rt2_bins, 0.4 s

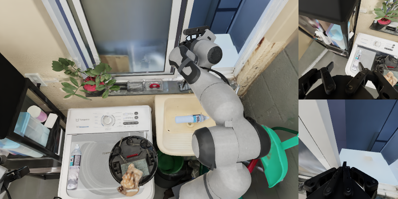R 721 -564 638, 81 -15 -57, -17 -99 2, 0. L 348 390 591, 46 0 -89, 0 -100 0, 88. Camera 51 -84 1406, 45 -17 -88, -35 -93 0

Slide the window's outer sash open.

0 141 167 128 132 123 165 255 128 128 128 128 128 128 0
